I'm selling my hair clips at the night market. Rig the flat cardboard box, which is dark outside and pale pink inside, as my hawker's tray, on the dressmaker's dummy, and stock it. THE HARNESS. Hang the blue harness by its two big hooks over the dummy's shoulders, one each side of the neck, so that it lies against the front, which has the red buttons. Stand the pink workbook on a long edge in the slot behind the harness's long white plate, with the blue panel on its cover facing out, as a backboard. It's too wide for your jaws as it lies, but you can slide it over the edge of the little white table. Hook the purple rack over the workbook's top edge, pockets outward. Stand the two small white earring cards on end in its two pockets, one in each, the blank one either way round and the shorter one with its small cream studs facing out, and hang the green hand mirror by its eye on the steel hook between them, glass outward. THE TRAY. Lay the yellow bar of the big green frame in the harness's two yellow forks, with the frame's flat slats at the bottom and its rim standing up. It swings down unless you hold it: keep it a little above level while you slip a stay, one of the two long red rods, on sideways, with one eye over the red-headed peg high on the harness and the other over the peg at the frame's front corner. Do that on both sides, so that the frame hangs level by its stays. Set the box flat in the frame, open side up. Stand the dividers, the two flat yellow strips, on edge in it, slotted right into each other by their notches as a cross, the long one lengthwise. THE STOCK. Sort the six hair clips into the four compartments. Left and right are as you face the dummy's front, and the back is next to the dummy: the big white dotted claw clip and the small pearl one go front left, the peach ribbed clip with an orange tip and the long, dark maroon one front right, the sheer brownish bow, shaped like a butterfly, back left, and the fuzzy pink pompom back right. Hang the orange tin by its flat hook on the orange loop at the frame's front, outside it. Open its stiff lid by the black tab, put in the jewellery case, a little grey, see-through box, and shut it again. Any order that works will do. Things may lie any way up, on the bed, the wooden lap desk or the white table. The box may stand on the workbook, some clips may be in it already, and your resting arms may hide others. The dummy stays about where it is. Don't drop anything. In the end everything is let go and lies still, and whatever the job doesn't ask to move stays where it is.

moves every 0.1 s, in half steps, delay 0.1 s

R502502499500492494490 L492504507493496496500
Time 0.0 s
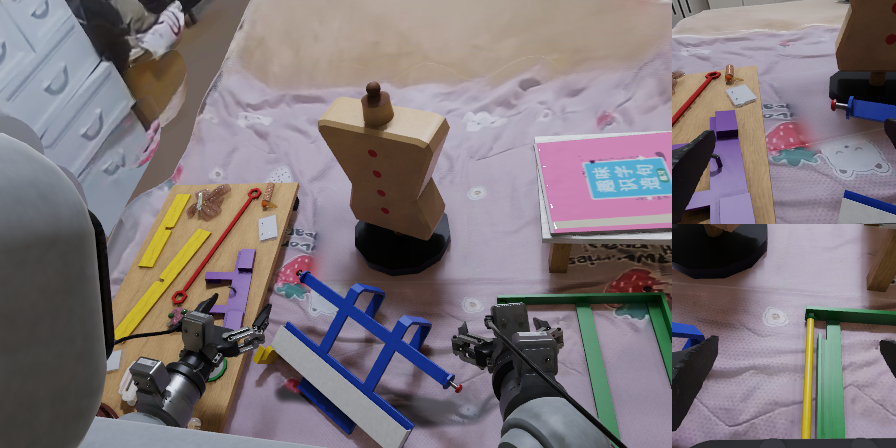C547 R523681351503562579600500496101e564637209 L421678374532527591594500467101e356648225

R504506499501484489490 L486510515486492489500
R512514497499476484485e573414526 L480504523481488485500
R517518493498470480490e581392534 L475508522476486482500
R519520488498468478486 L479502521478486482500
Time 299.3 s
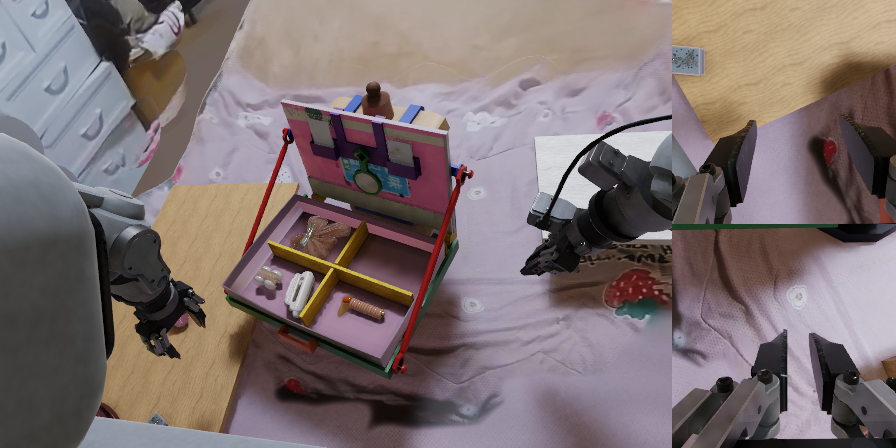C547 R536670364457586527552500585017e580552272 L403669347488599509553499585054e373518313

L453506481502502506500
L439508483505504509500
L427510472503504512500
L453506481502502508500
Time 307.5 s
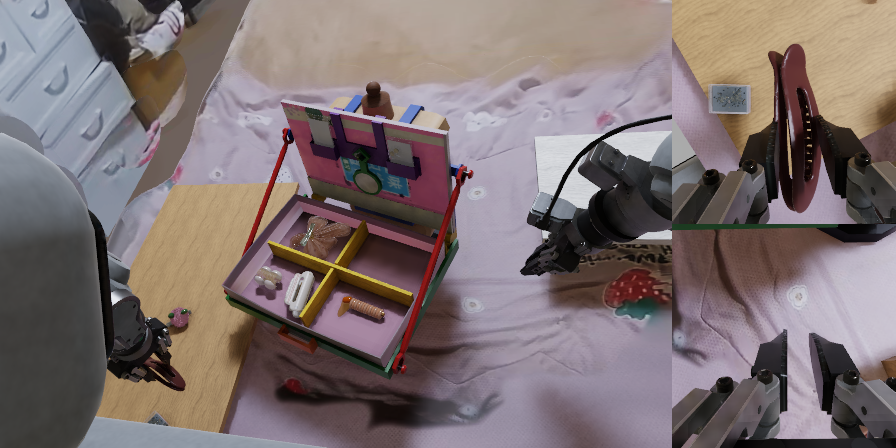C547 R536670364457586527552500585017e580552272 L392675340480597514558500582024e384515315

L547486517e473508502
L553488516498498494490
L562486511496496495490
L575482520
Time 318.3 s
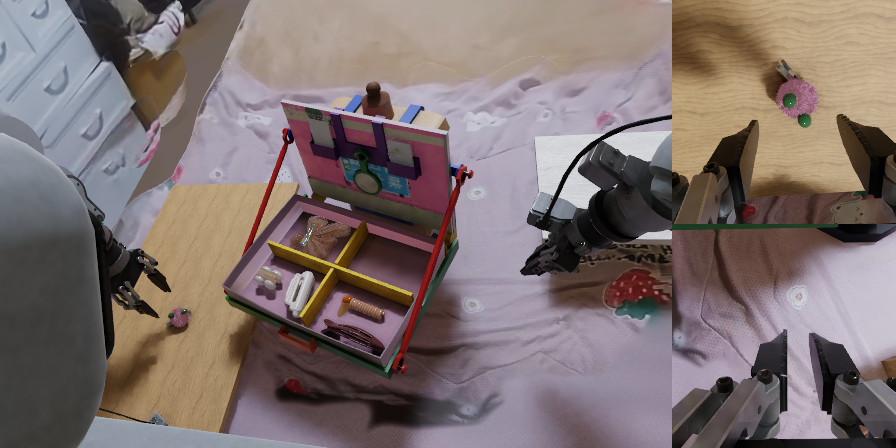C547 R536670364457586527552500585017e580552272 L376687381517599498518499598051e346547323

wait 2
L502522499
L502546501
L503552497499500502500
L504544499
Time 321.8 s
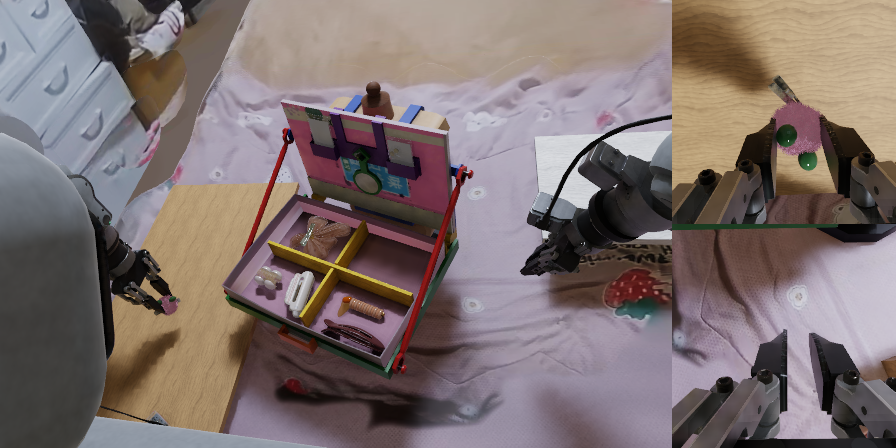C547 R536670364457586527552500585017e580552272 L379686381516599496519501598026e348547324

L559412545502512501490
L576414544504514499490
L585422540504512499490
L583442526502510501490
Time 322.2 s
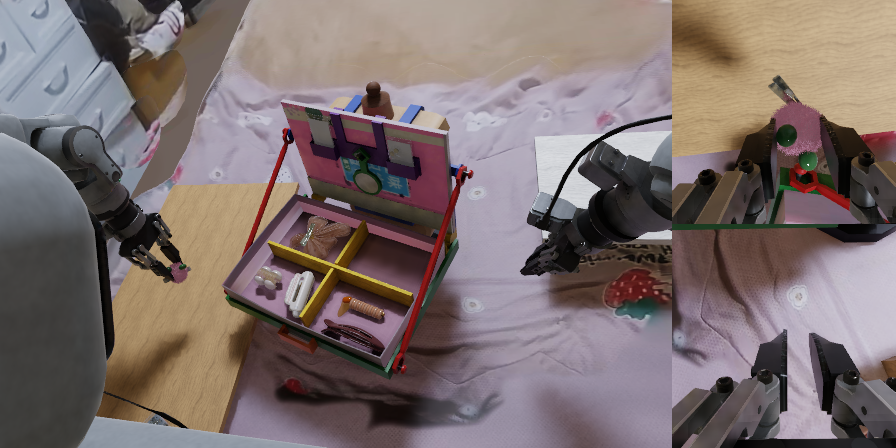C547 R536670364457586527552500585017e580552272 L393669387516599495528501596026e356539325

L575458520502510501490
L569468513502510499490
L543480512
L547484509502504499490
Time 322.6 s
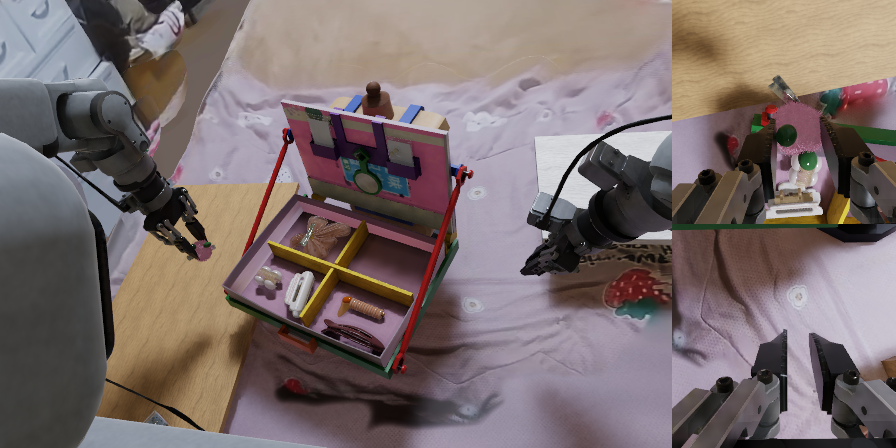C547 R536670364457586527552500585017e580552272 L406663390515599495534500594026e364536328

L560484505500504500490
L576480504500508500490e553484516
L548486507502506501490e538488510
L547492505502506501490
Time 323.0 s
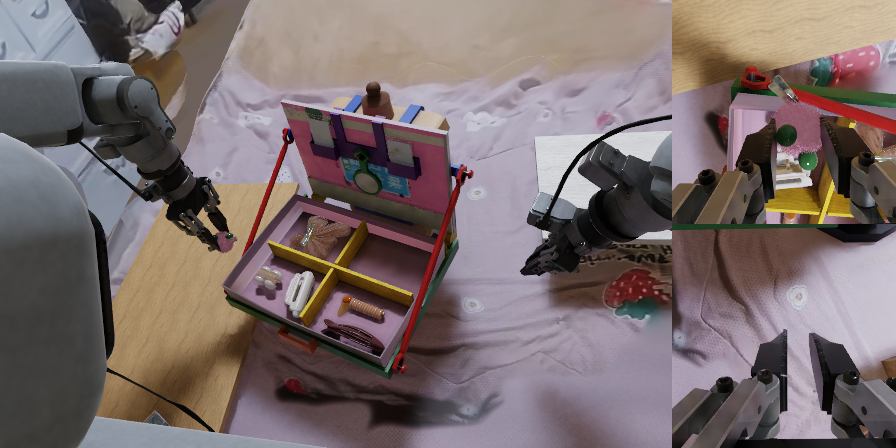C547 R536670364457586527552500585017e580552272 L418660390515599494536500593026e371534330

L563492502500506500490
L580490501500508500490
L549492504
L548496500502504499490
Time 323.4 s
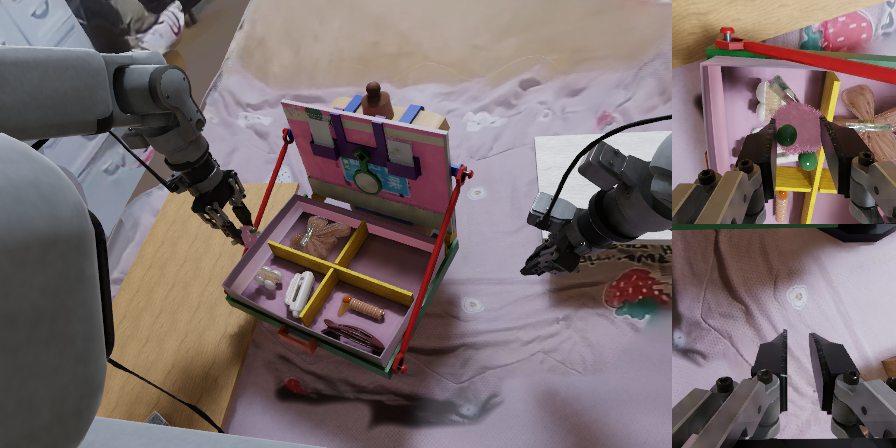C547 R536670364457586527552500585017e580552272 L428659390514599493539500592026e377533333

L562498498502504499490
L580498497502508499490
L552498501
L551500502
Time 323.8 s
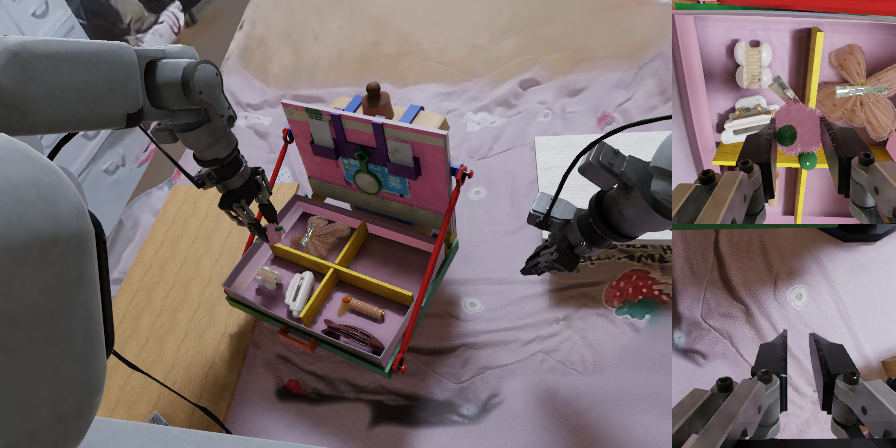C547 R536670364457586527552500585017e580552272 L439659389514599493542500591026e384534335

L563500500500504500490
L580502495500508500490
L552500499
L549502498
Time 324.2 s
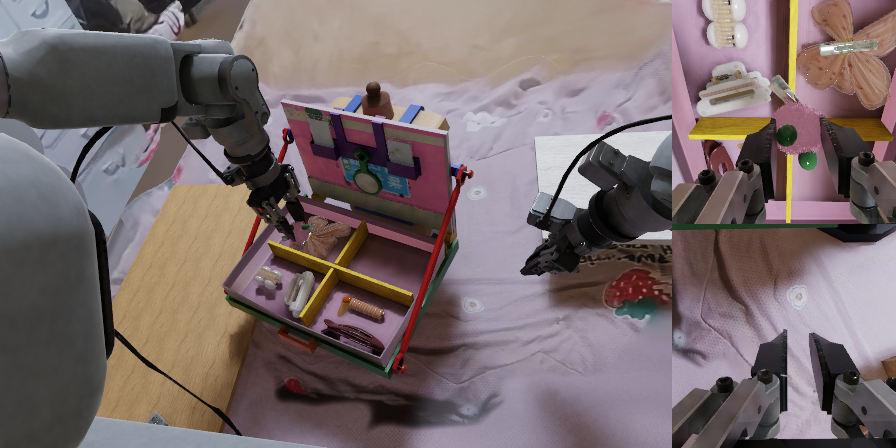C547 R536670364457586527552500585017e580552272 L451660388513599493545501589026e391535337

L562504496502502499490e520522517
L581506491501506498490e527528521
L557504494
L553504495500504500490
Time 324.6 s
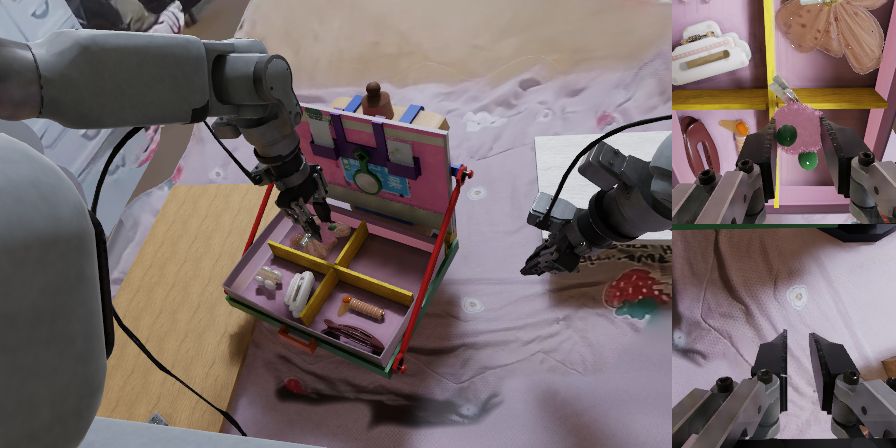C547 R536670364457586527552500585017e580552272 L462661386513599493546500589026e396538340

L563506496500504500490
L580508489500506500490e533534521
L549506496e506534521
L557506494501504496490
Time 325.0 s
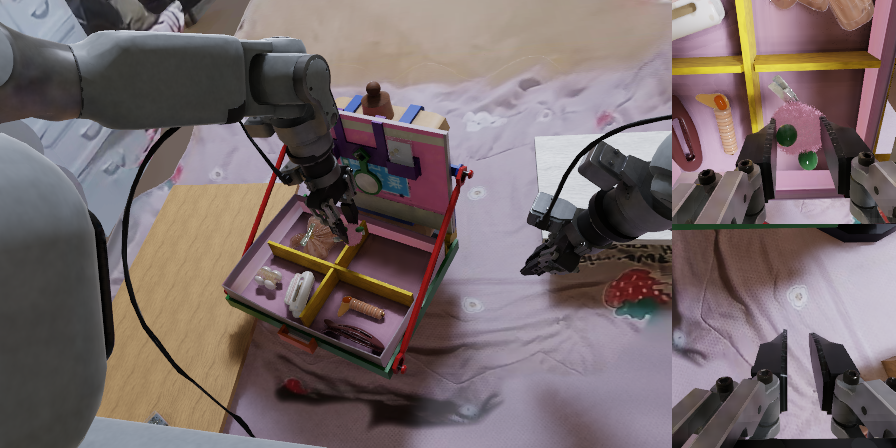C547 R536670364457586527552500585017e580552272 L473663385512599492549501587026e403542343

L565508493
L570508490500504500490
L544526495e518542520
L524542503e497552526
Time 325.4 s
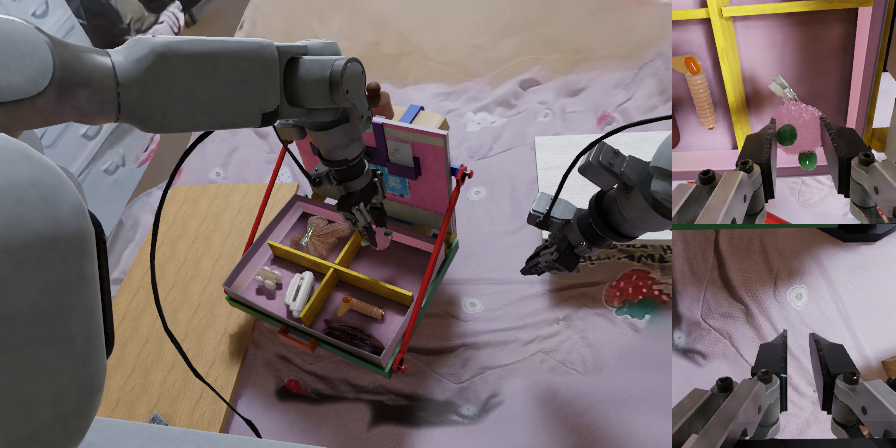C547 R536670364457586527552500585017e580552272 L484665383512599493551500586026e408547345

L512532497
L508526500
L506526505
L502532501e486538517
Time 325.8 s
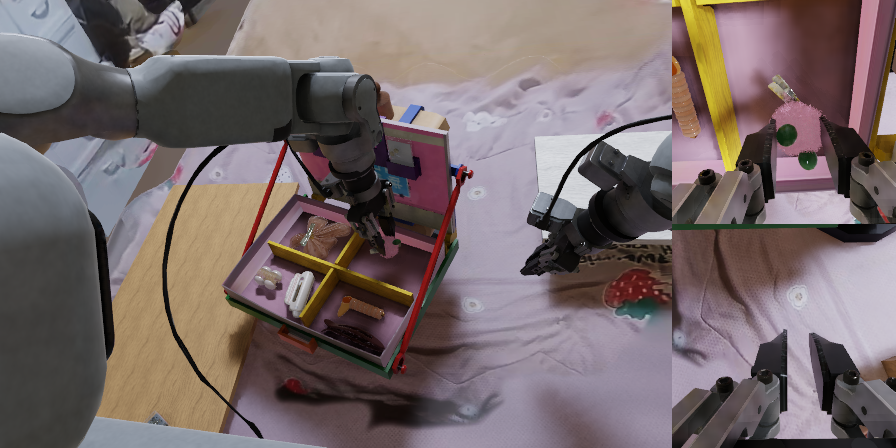C547 R536670364457586527552500585017e580552272 L486672383512599492550501586026e408554349

L502520501e481536514
L508514498
L506512500
L503514503
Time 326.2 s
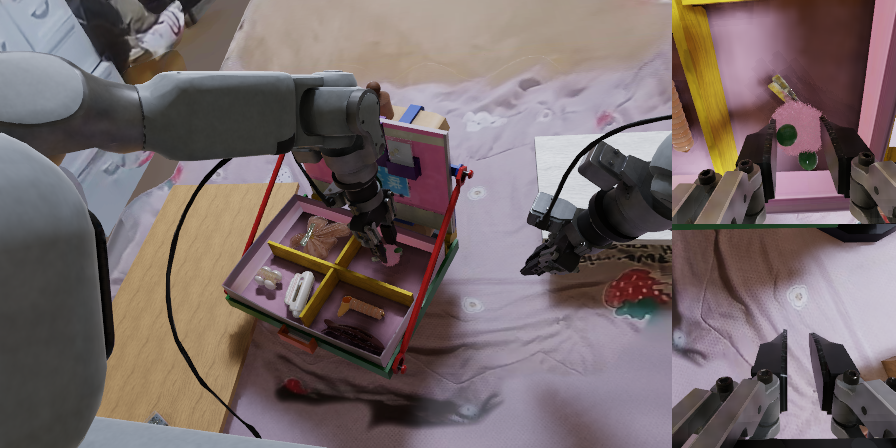C547 R536670364457586527552500585017e580552272 L486677383512599492550501586026e406560351

L503514503e488526508
L502514506e484530509
L506514498
L506510500
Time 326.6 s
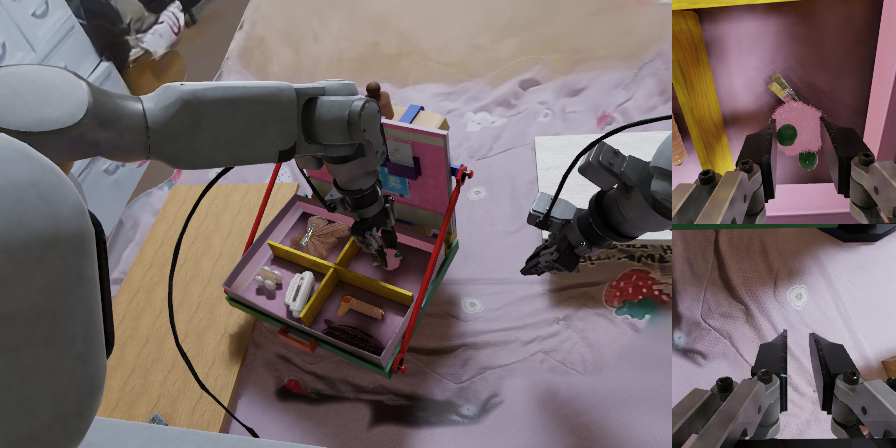C547 R536670364457586527552500585017e580552272 L485680383512599492551501586026e405564352

L503504503
L504498505
L504496505
L504498505e494506502
L503498503e494506502
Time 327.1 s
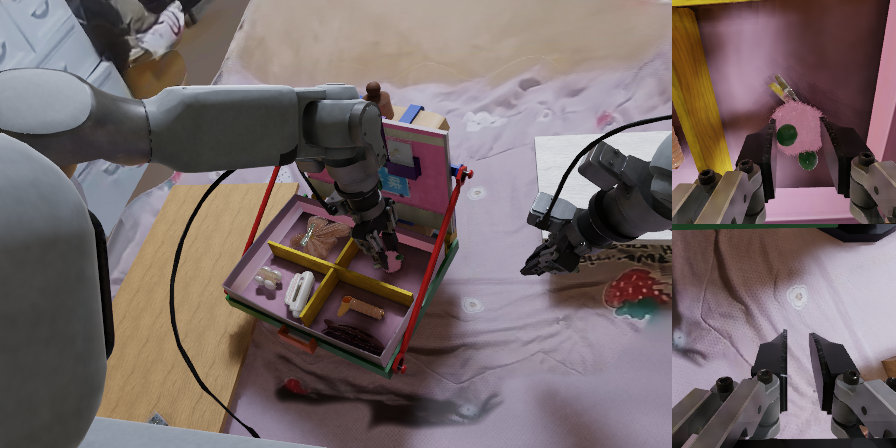C547 R536670364457586527552500585017e580552272 L485681383512599492550501586026e405566352

L504498501
L502496501
L502496501
L502498501
L502498501
L502498501
L502498501
L502498501
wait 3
R530502502502510501506 L501498502500500500514
R562502505504518501506 L501498502500500500512
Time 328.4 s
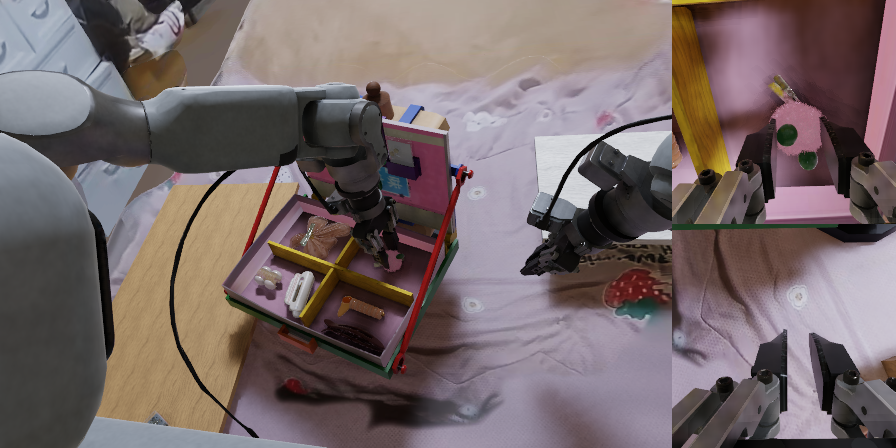C547 R537670364457585529554499584019e580553270 L486681383512599492550501586027e404567353

R549502502502514501500 L502500501502500499510
R547498505502514501514 Le488514503
R562498505504520501513 Le487516504
R581500505504524501509 L502500493
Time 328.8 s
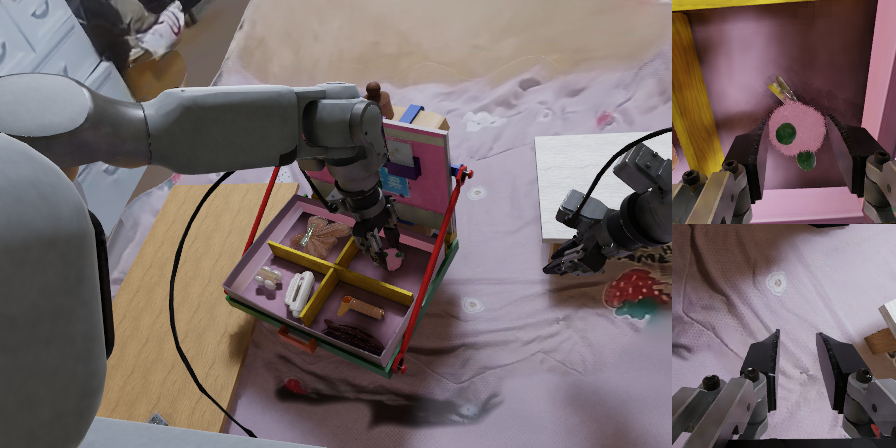C547 R547670364459585534562498578030e583555265 L486681384512599493550499586037e404567353

R551498504502516501500 L501500496
R552498506504516501513 L498488499
R564498504504520501513 L496474499
R580502501504524501509 L497466503
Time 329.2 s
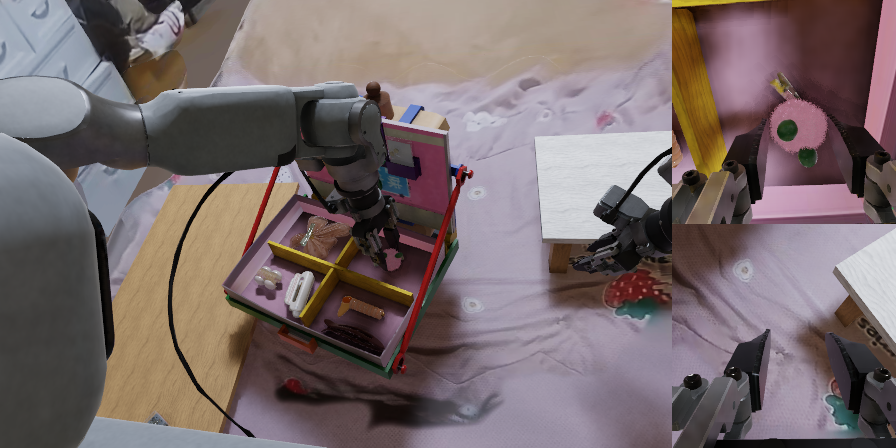C547 R561670365464583542574497568046e585558258 L485679383513599493550500586037e402568353

R554498505504516501500 L499476502
R554498505502516501507 L498478501e489498499
R566498505504522501507 L498474499e487498500
R580500503504526501505e510530464 L500470500
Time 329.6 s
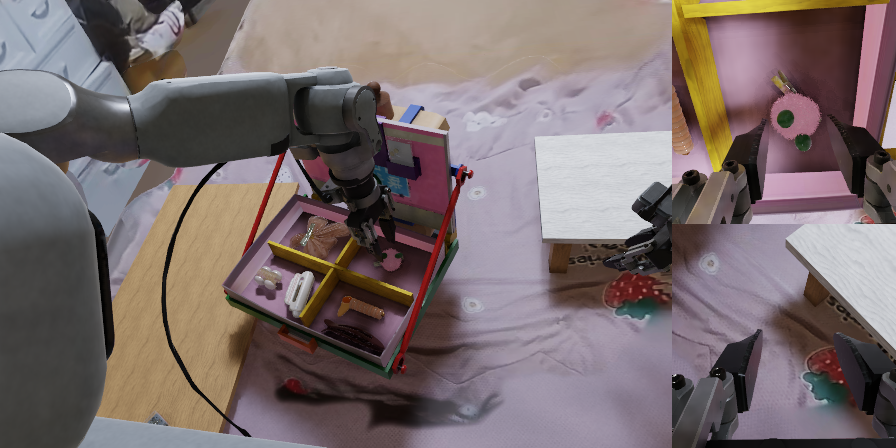C547 R573670366470582549582496557053e587562252 L485674384513599493550500587037e401565352

R551500502502516501500 L500478500
R552496506504514501513 L500490500
R565496508505520503513
R580500503505524503509
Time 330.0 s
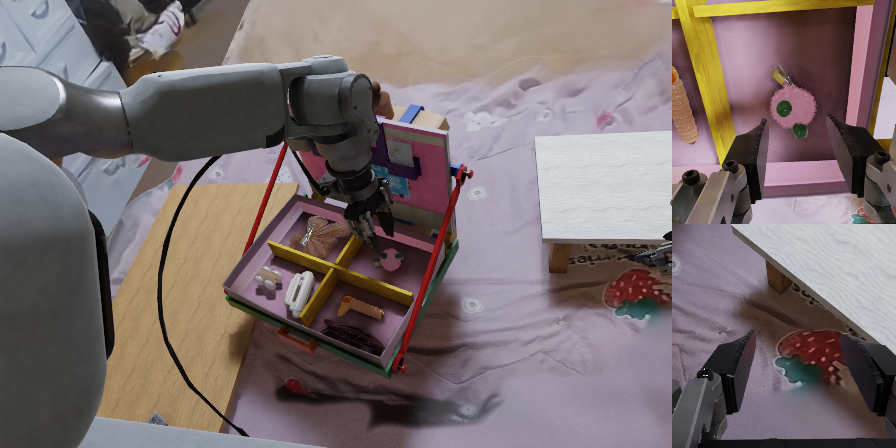C547 R585670366475580555589496546065e588566248 L485671384513599493550500586037e400564352

R555500502504516499500
R555500502504516499511
R564498504505520503511
R580500501505524503507 Le494510502
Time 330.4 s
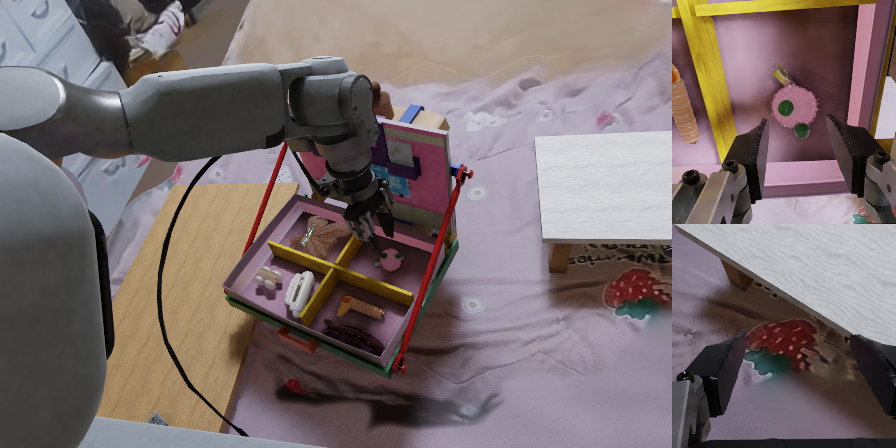C547 R595670367481578559593496536073e589569245 L485671384513599493550500586037e400565352

R554502501502516501500 Le492512502
R552502501502516499500
R566500503502520501500
R578502502504524501500
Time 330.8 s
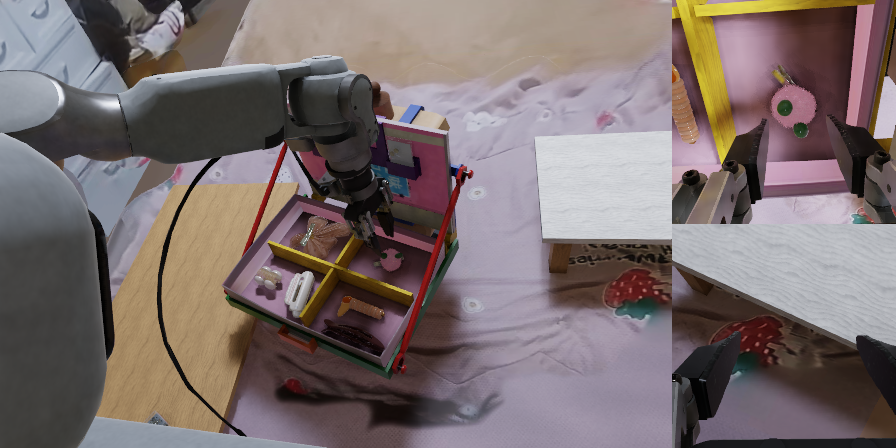C547 R609670368489576564598496521077e589571244 L485671384513599493550500586037e399566353

R556504500502516499500
R552504499502516501500
R565500502505520503500
R577502500504524501500
